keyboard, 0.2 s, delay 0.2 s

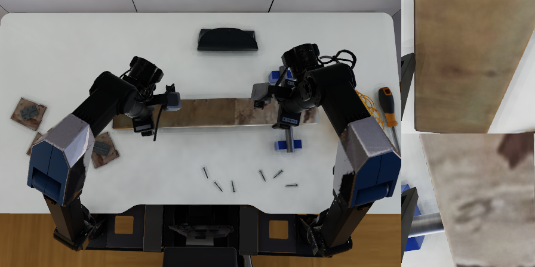R 200 761 175, -19 98 1, 17 2 98, 90. L -143 797 164, 10 99 1, 18 -1 -98, 96. Camera 840, 0 99 14, 100 0 0

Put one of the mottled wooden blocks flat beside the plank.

R> d15 r2 e8 x12 L> a9 r2 s5 q7
